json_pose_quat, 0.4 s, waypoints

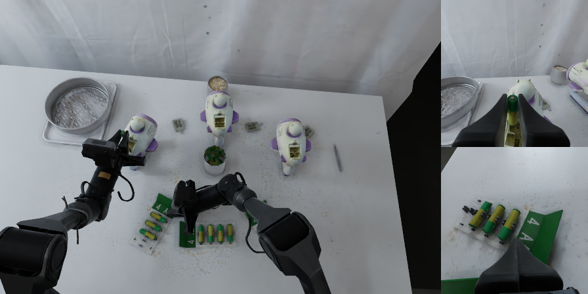R 293 127 13, -19 75 -64, 98 9 -18, 0. L 448 269 179, 98 -6 -17, -6 -100 0, 13. Camera 14 -20 1003, 46 2 -89, 9 -100 2
{"right": {"position": [0.293, 0.127, 0.013], "rotation": [0.366, -0.636, -0.643, -0.219], "gripper": 0.000}, "left": {"position": [0.448, 0.269, 0.179], "rotation": [0.020, 0.765, -0.025, 0.643], "gripper": 0.013}}

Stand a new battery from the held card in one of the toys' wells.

{"right": {"position": [0.291, 0.126, 0.008], "rotation": [0.363, -0.640, -0.644, -0.210]}, "left": {"position": [0.446, 0.270, 0.155], "rotation": [0.018, 0.775, -0.025, 0.632], "gripper": 0.000}}
